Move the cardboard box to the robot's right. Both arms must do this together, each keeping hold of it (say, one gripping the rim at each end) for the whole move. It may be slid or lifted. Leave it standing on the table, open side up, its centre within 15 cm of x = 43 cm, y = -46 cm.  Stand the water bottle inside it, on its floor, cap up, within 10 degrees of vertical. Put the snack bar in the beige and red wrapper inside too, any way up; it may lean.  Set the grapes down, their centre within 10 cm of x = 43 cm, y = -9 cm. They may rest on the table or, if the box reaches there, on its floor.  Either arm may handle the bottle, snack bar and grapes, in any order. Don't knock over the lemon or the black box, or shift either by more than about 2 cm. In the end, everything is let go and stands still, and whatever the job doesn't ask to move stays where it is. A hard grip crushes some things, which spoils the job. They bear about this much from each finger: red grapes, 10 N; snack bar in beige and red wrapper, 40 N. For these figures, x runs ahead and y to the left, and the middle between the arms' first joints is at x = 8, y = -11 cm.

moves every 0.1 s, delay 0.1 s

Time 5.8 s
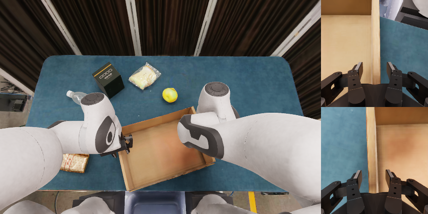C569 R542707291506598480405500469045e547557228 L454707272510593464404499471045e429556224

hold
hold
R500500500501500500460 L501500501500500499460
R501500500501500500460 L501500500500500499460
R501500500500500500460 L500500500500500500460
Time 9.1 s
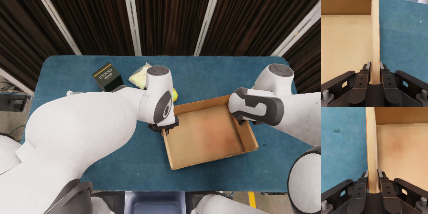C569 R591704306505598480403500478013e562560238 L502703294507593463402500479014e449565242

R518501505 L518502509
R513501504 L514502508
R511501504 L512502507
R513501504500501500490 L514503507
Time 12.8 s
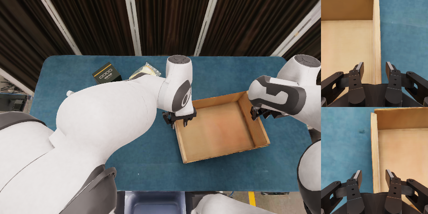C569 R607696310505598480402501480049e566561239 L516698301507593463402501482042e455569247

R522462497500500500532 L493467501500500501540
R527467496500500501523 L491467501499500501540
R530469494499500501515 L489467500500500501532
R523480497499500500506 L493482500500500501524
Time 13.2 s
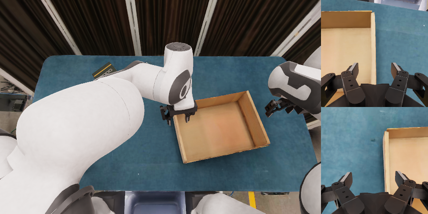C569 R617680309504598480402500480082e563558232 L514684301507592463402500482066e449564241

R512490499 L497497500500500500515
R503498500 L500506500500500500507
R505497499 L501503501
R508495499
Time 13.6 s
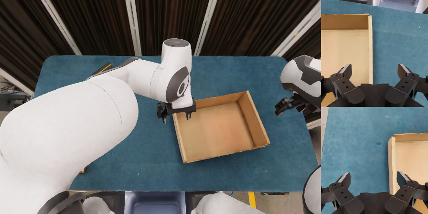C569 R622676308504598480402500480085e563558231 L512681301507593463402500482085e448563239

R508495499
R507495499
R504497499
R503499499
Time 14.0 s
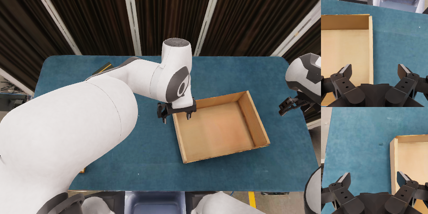C569 R625674308504598480402500480085e564558231 L512681301507593463402500482085e447563239

R501500500
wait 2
L496501502499499500500e500500502
L484504507499497500500e496500503
L467508513498494500500e490499504
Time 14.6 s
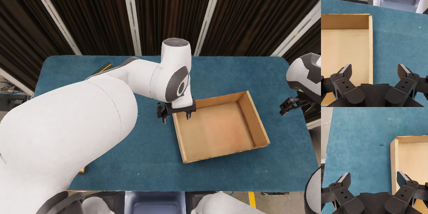C569 R625674307504598480402500480085e564558231 L511681302507592462402500481085e447563240

L449511517498490500500e484497503
L437512516498488499500e480496501
L427513512498486499500e477495499
L418516506497484498500e475495498
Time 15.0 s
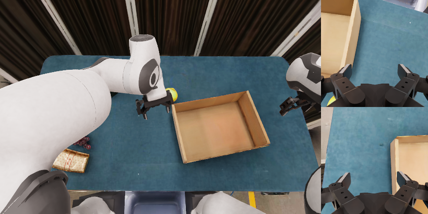C569 R625674308505598479402500480085e564558231 L489686309514591461406499465085e440562241

L412518499496482498500e474496497
L411519490496481497500e473495494
L413517481497481497500e474495490
L418517471498480497500e475495486
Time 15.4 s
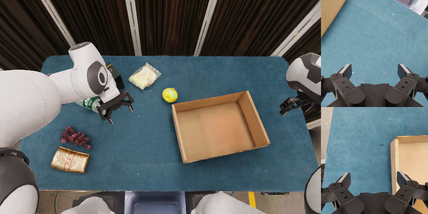C569 R625674308505598479402500480085e564558231 L456693308525588461418498443085e431561241

L425516461498480497500e478495483
L435516455498480497500e481495482
L445514452498480496500e484496482
L456513452499482496500e488496483
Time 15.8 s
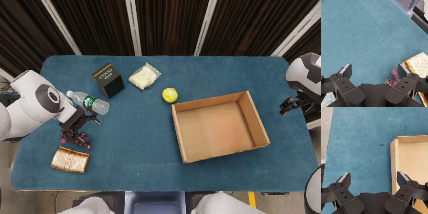C569 R625674308505598479402500480085e564558231 L420701290543585469443498418085e420559234

L466511452500483497500e491497483
L475509456500485498500e494497483
L484507461500487497500e496497485
L489506470500490497500e497498490
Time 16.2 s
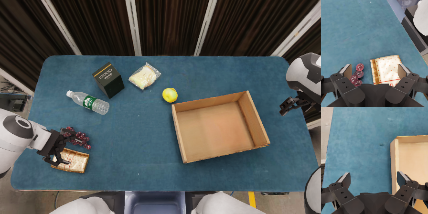C569 R625674308505598479402500480085e564558231 L407705273552582479464499407085e416558228

L494504478500493498500e498499493
L498502488500496500500e501499494
L500500496e503499496
hold
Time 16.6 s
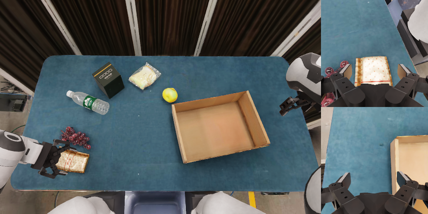C569 R625674308505598479402500480085e564558231 L403707263557581485475499403085e414557225

hold
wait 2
L500502499
L500504499
L500507499
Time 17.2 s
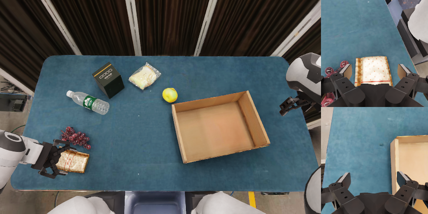C569 R625674308505598479402500480085e564558231 L403708263557581485475499403085e414557225

L500508499
L500507500
L500507501
L500507501
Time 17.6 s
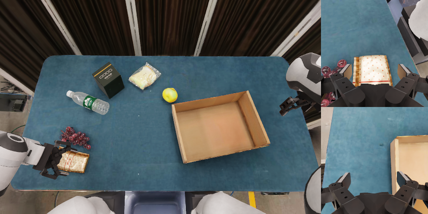C569 R625674308505598479402500480085e564558231 L403710263557581485475499403085e412558228

L500507500
L500507500
L500507501
L500507501
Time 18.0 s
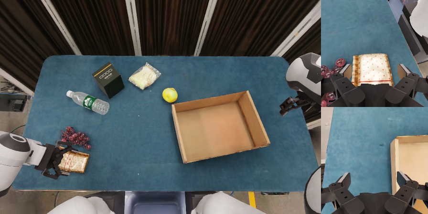C569 R625674308505598479402500480085e564558231 L403713262557581485475499403085e411559230

L500507501
L500507500
L500507500
L500507501
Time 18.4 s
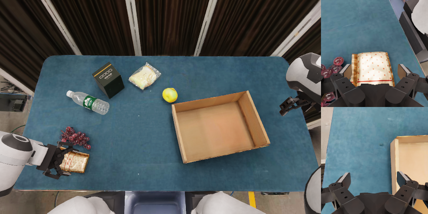C569 R625674308505598479402500480085e564558231 L403716262557581485475499403085e409560233

L500507501
L500507501
L500507500
L500507501
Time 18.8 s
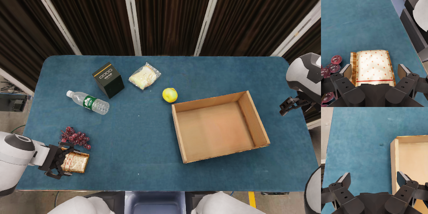C569 R625674308505598479402500480085e564558231 L403718262557581485475499403085e407561235

L501506501
L500506501
L500506500
L500505500
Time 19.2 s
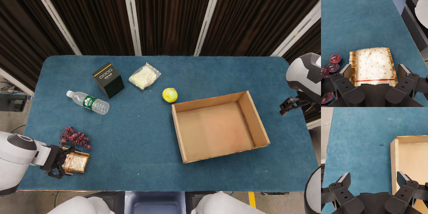C569 R625674308505598479402500480085e564558231 L403720263557581485475499403085e406562237

L500503499
hold
hold
hold
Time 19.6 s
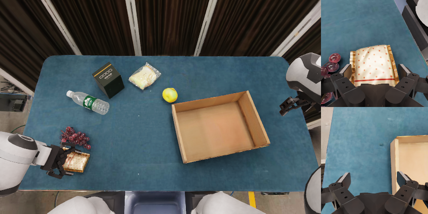C569 R625674308505598479402500480085e564558231 L403721263557581485475499403085e405563238

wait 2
L500499499500499500487
L500497500500499499487
L500492500500500500474
L500487500500500500483
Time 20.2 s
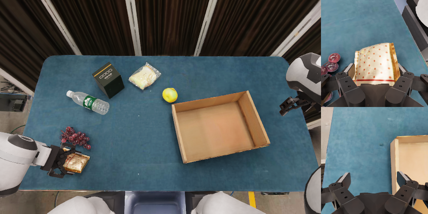C569 R625674308505598479402500480085e564558231 L404721263557581485476499403074e405563238

L500482500500500500468
L500480499500500499476
L500479499500500500469
L500479498500500500478
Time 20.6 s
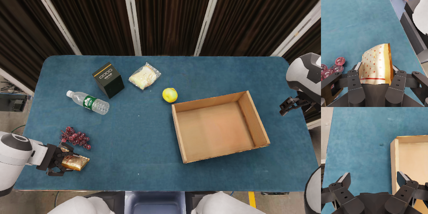C569 R625674308505598479402500480085e564558231 L403714263557581486476500403042e410560232

L500482499500500500471
L499485499499500500480
L499491499499500500479
L500494500500500500482
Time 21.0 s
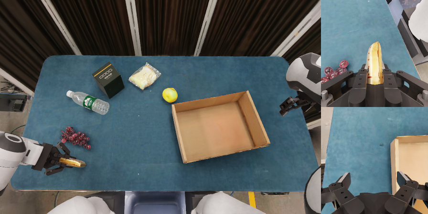C569 R625674308505598479402500480085e564558231 L403708263557581486476500403018e414557225

L500493500500500500482
L500490499500500500482
L500476499
L499465499
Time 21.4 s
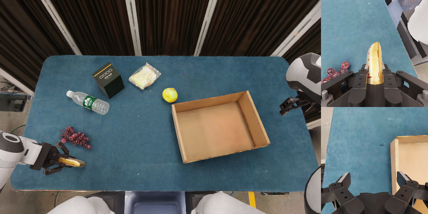C569 R625674308505598479402500480085e564558231 L404706263557581486476500403018e416557223

L499474499
L500491498
L501504498
hold
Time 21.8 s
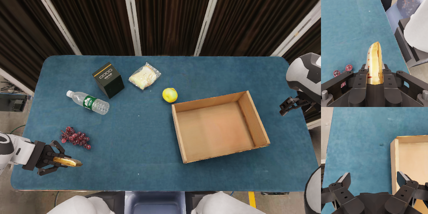C569 R625674308505598479402500480085e564558231 L404697262557581486476500403018e422555215

L499497502
L500497501
hold
hold
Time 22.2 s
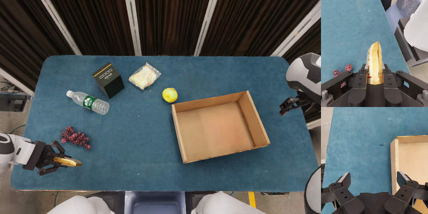C569 R625674308505598479402500480085e564558231 L403697263557581486476500403018e422555215

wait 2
L509493501500504499490
L518486503501507497490
L526482505501510497490
L528483506502510497490
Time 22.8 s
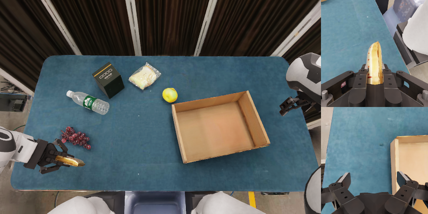C569 R625674308505598479402500480085e564558231 L407695263558580483470501405018e424555213

L531485505502511497490
L531485506502510497490
L531486505502510497490
L531488506502511496490
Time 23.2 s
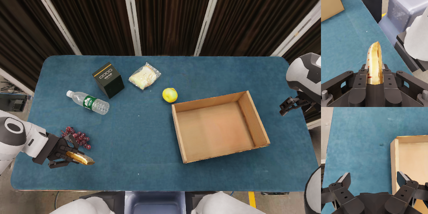C569 R625674308505598479402500480085e564558231 L421687266558577474454505412018e430555207

L532489506502511497490
L531489507502510497490
L532489507502510497490
L532490506501510496490
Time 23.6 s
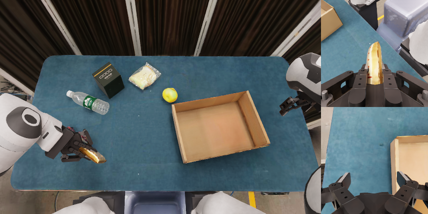C569 R625674308505598479402500480085e564558231 L433682268557576468442510419018e432556204

L533491507501511496490
L533492507502511496490
L532493508502510497490
L532494507502510497490
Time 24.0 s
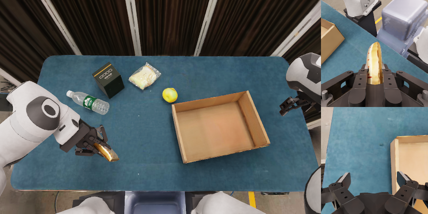C569 R625674308505598479402500480085e564558231 L448678271554574460429516432018e433556205

L533494507501511496490
L533495507501511496490
L533496508501511497490
L533496508502510497490
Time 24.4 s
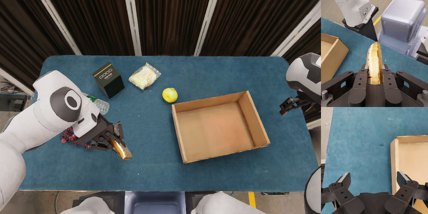C569 R625674308505598479402500480085e564558231 L462675273551572453419521445018e433555208

L534496507502510496490
L533497507501510496490
L533498508501511497490
L534498509501511496490
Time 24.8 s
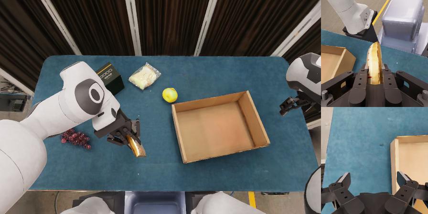C569 R625674308505598479402500480085e564558231 L474673275547571448413525457018e433555213

L534499508502510496490
L533500507502510496490
L533501507502511497490
L534502508501511497490
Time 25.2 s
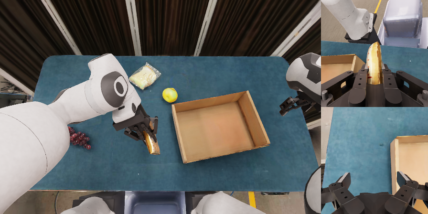C569 R625674308505598479402500480085e564558231 L490672278541570442409532475018e434557223

L533504509501511497490
L532504509501511497490
L532505509502511497490
L533505508502511497490
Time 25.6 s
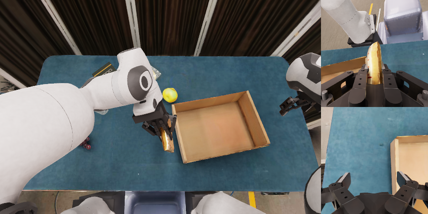C569 R625674308505598479402500480085e564558231 L502673281535570437407536489018e436559233

L533508508502510497490
L532509508502510497490
L531511509502511497490
L531511508501511497490
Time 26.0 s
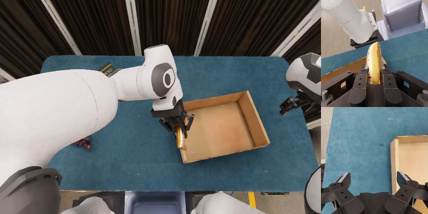C569 R625674308505598479402500480085e564558231 L517676284527571434409541506018e440564246

L532514508501511497490
L531516508501511497490
L529518507502511497490
L528520508502510497490
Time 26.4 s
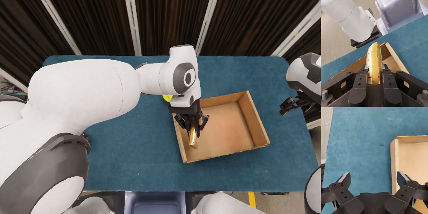C569 R625674308505598479402500480085e564558231 L530681286519571432413545522018e445573258

L525523507501506498490
L524526507
L519530506
L515529505
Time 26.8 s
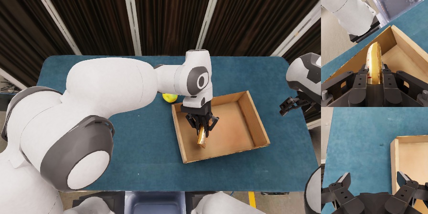C569 R625674308505598479402500480085e564558231 L541691289516571431416547529018e451582267

L509518503
L506515502
L504515502
L504519502
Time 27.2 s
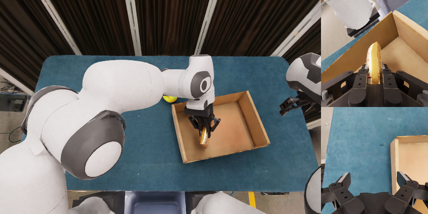C569 R625674308505598479402500480085e564558231 L544699290516571431416546529018e455588270

L504515501
L502509502
L501507502
L501510501
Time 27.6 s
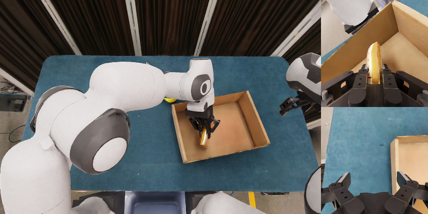C569 R625674308505598479402500480085e564558231 L545703290516571431416546529018e456591272

L501510501
L501509501
L501508501
L501509501
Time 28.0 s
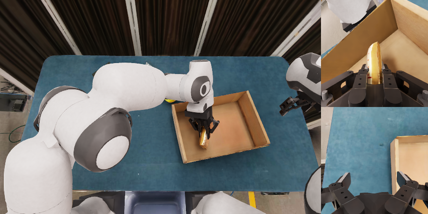C569 R625674308505598479402500480085e564558231 L545706290516571431416546529018e457593273

L501507501
L500503501
hold
hold
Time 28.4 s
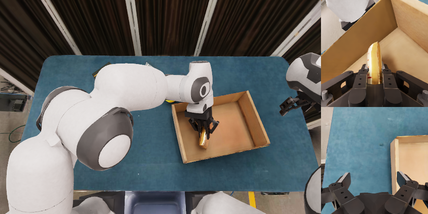C569 R625674308505598479402500480085e564558231 L546708290516571431416546529018e457594274

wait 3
L500501500500501500531
L501501500500501500531
L501501500500500500530
L500501501500500500522
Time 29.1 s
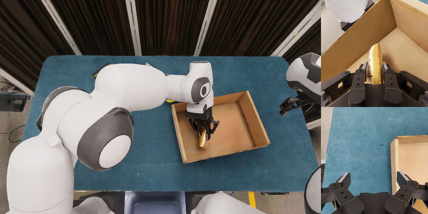C569 R625674308505598479402500480085e564558231 L546708290515571431416546530030e457594274

L500500500500500500514
L501500500500500500505
hold
hold
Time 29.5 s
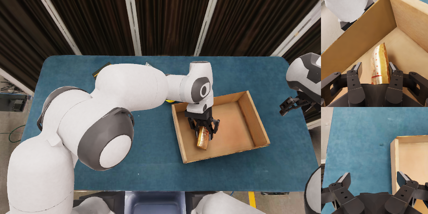C569 R625674308505598479402500480085e564558231 L546708290515571431416546529048e457594274

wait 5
L498491507
L496482513
L495468517500500500537
L495462515500500500537
L497459509500500500534
